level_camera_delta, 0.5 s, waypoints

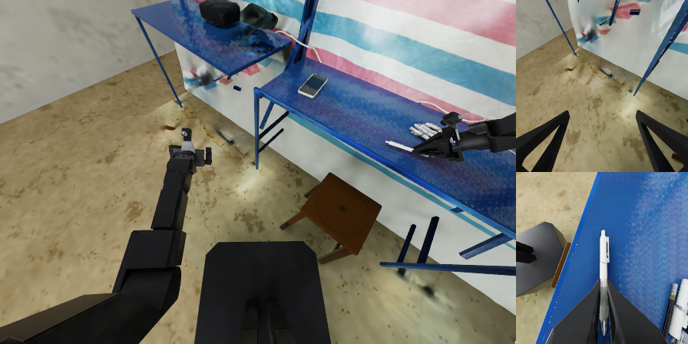R 542 423 322, -56 79 27, 47 3 88, 9. L -252 517 390, -10 55 83, 99 14 3, 99. Base. Camera 451, 1 87 49, 100 -1 0

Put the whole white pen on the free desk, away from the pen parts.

R496484510504500502491 L500500500500500500500 B500500500
